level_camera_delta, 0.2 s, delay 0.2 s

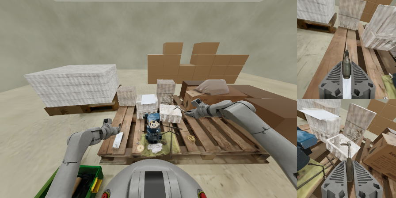R 347 483 588, -17 67 72, 84 -29 46, 26. L -283 629 529, 5 70 71, 98 -18 11, 33. Base. Camera 707, 0 50 87, 100 0 0

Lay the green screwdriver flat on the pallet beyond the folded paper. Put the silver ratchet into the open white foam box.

R490494548496476477489 L483502541500500499489 B500500500
